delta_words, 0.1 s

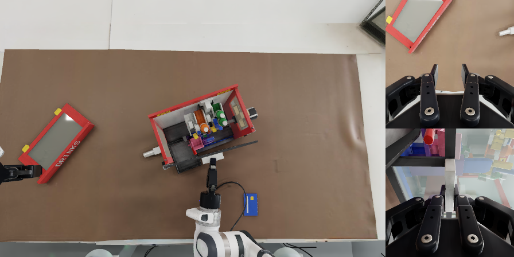R 91 793 -7, 9 -2 100, -1 -100 -2, 13. L -399 549 -30, 0 100 0, 100 0 6, 41. Camera 890, 2 99 14, 100 -2 0

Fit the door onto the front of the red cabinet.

R left 1 away 8 ccw 3 close 13 L right 0 open 1
